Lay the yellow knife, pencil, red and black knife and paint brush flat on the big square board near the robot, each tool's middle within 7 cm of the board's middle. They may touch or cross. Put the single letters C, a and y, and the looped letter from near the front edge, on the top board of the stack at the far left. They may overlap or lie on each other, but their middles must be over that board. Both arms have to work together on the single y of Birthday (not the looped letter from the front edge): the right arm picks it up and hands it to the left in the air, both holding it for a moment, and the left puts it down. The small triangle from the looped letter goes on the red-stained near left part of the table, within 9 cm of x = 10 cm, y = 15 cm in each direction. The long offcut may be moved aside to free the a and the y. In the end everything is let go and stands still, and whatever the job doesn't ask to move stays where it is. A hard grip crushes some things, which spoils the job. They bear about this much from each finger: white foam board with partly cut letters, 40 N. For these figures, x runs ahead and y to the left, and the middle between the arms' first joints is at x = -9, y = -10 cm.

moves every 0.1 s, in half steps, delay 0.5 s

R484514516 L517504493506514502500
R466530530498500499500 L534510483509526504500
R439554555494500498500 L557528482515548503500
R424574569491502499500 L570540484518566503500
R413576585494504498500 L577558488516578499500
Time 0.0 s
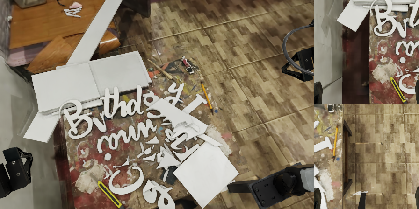C565 R589599325484589543594501533098 L422596262482588544594502535098

R410568589496506499500 L581568493515586496500
R409568590496508499500 L584568496517592497500
R408570592496508499500 L587564495521594498500
R406564595498508499500 L584568498522594493500
R403560596500506500500 L582574499520592489500
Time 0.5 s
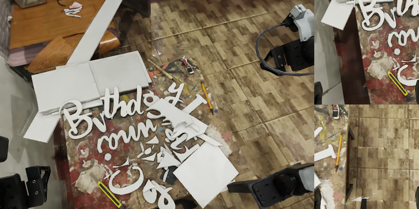C565 R579607335483589542593501537098 L430605258492587549599500514098

R402560597 L582574499521592491500
R400562596502504501500 L583570497525592493500
R401568594500504500500 L584564496527592492500
R401572592498504499500 L581560493526592491500
R422594562497504498500 L569554495526588491500
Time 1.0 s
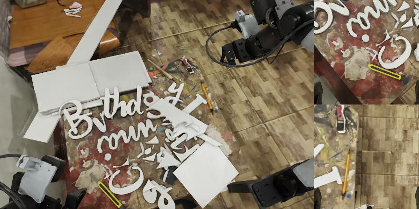C565 R560626353485592536593501537098 L445624255526585546592493462098

R441612539497504498500 L559550495527582490500
R464588516 L551564497523556492500
R479564505 L551580497519534494500
R490538497 L541568494512516494500
R492524497 L530548492503506490500
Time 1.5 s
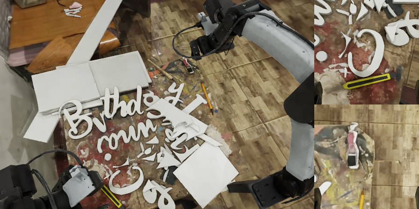C565 R541644371488594532593500537098 L460641252553580527556490418098

R492516497 L518520498501500491500
R491514499 L513504502501500491500
R491514499 L511494505503500492500
R491514499 L510492507503498492500
R491514499 L510492507503498492500
